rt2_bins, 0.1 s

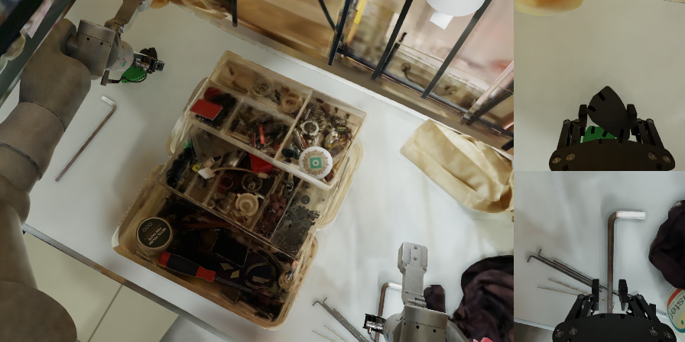R 325 -110 68, 11 6 -99, 41 -91 -1, 23. L 477 572 63, 42 11 -90, 26 -97 0, 47. Camera 157 48 1135, 24 17 -96, 60 -80 0

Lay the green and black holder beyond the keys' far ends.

0 128 128 129 128 128 128 172 128 128 128 127 128 128 245
